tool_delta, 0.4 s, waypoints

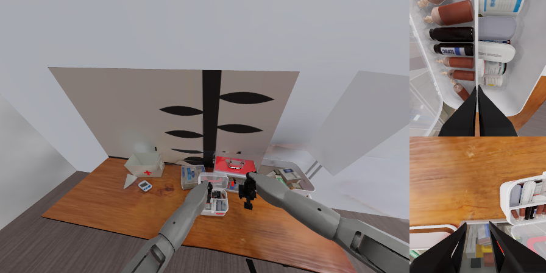R 264 774 384, 0 100 0, -97 0 24, 43. L 8 867 426, 0 99 16, -4 16 -99, 2. Base. Camera 974, 0 58 81, 100 0 0

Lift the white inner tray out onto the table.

R500500500500500500501 L506503469499502500498 B500500500
